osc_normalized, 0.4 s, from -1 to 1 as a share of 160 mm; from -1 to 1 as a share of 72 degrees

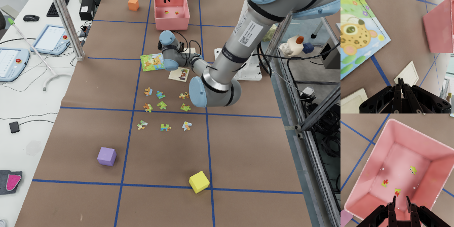R 457 -515 113, 0 0 -100, 85 53 0, 35. L 346 -33 24, -28 -51 -82, -38 -72 58, 5. Camera 397 1098 1017, 0 -57 -82, -100 -3 2

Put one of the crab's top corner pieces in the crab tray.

[-0.005, 0.001, -0.297, 0.001, -0.001, -0.005, 0.22, 0.000, 0.000, 0.000, 0.000, 0.000, 0.000, 0.88]
